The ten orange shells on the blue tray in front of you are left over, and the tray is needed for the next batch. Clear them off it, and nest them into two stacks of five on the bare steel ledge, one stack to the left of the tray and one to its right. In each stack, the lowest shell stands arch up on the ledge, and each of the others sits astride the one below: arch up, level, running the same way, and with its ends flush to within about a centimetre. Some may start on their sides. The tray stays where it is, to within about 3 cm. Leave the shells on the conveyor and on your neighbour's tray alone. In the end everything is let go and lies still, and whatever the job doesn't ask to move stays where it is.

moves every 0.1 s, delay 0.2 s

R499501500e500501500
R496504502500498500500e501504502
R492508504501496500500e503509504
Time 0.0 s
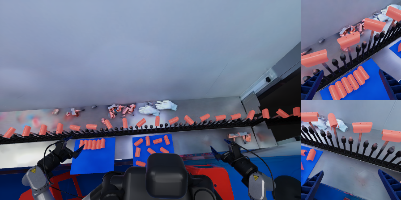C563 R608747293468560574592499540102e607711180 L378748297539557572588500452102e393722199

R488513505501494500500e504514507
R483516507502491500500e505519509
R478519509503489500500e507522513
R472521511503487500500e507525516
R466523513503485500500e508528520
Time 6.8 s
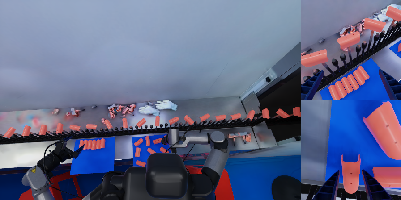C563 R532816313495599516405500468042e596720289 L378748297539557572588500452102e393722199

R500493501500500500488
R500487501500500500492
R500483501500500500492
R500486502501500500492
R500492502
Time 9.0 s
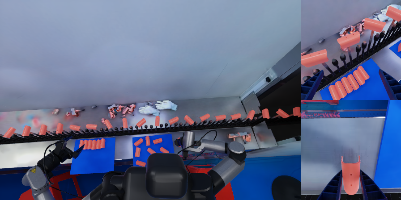C563 R560814307499599515400501493030e615716272 L378748297539557572588500452102e393722199

hold
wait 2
L504504501499501500500e499501501
L515517505495504501500e497503506
L530533508490509502500e495505512
L544545510486514504500e492506518
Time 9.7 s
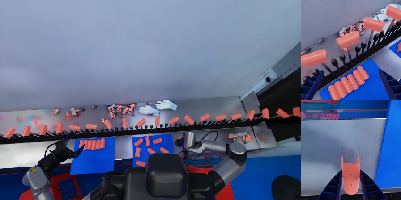C563 R560814307499599515400500493030e616716271 L379750297540558571587500451102e392722200

L554553507483517506500e491507523
L561555502483520509500e491508525
L562553496484522512500e491507527
L559549491486523514500e492506529
L554543488489523515500e493504529
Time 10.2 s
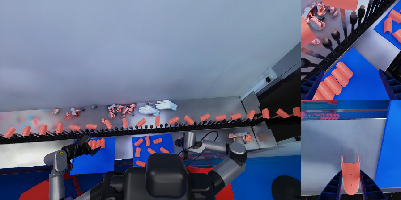C563 R560814307499599516400500493030e616716271 L400772300547577544574493433102e389725208

L548535486492522515500e494503528
L541527485495521514500e495501525
L533521486498519512500e496499522
L525515488500515510500e497499517
L518509491500511507500e498499513
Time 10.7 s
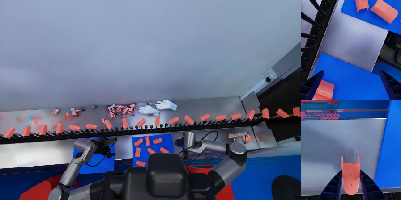C563 R560814307499599516400500493030e616716271 L427794293532594511543496410102e386727223

L511504495500507504500e499499509
L504502498500503502500e499499504
L500500500
hold
hold
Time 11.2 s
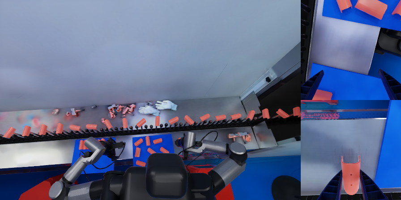C563 R560814307499599516400500493030e616716271 L433797290525597507531499405102e385727228

hold
L502501501e500501500
L506502502501502499500e501505503
L512504505501505498500e502509506
L520506508502508497500e504514512
L527507510503510496500e505517517
L534508511503513495500e507519521
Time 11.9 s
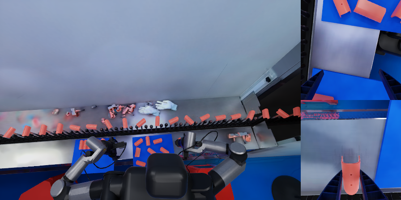C563 R560814307499599516400500493030e616716271 L436798292527596507526500403102e386729231

L540508513503516495500e510521528
L546507513504518495500e512521533
L550506512504521496500e515519537
L552505510505524497500e518517542
L553505509506526499500e521513545
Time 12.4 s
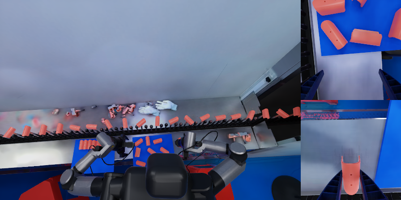C563 R560814307499599516400500493030e616716271 L455802297536593504499504400102e391738244

L552505506507528500500e524508548
L550504504508530502500e527503549
L545504503509531505500e529497549
L538504502510531507500e531492549
L531505502510531509500e532487545
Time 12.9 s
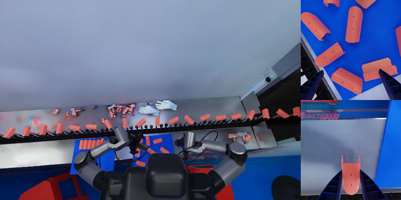C563 R560814307499599516400500493030e616716271 L481805300535593496452515414102e402742266

L523506504511530510500e532483541
L516505507511528512500e532479537
L509505510511525513500e531477532
L504504513511523513500e528476527
L499503514510521512500e525477522
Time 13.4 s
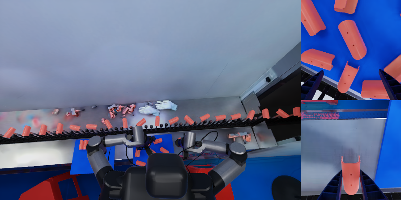C563 R560814307499599516400500493030e616716271 L494808302517599500413515453102e418735287

L497501515510518511500e521479517
L496500514508514509500e517483513
L497500511506510507500e513487509
L498500507504505504500e508492505
L500500502501502502500e504497502
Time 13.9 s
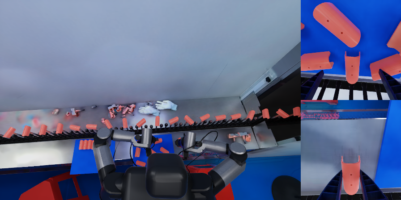C563 R560814307499599516400500493030e616716271 L493809309500599513401502484102e429725297

hold
hold
hold
hold
R500501500 L501500500500501500460
